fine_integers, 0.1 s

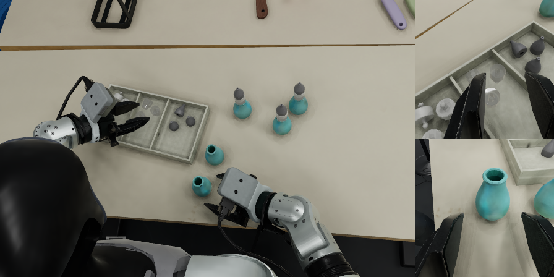R 177 -82 28, 33 86 -39, 93 -37 -2, 50. L 330 73 60, 50 -71 -50, -81 -58 1, 33. Camera -8 -203 742, 37 18 -91, 4 -98 -18
17718,-8191,2846,-18269,-12226,-11896,4998,33012,7313,5995,21218,-10780,12162,3264

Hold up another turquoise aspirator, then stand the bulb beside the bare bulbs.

18787,-12141,5043,-19991,-10174,-13499,5632,30272,2028,10981,19781,-11539,12226,3298
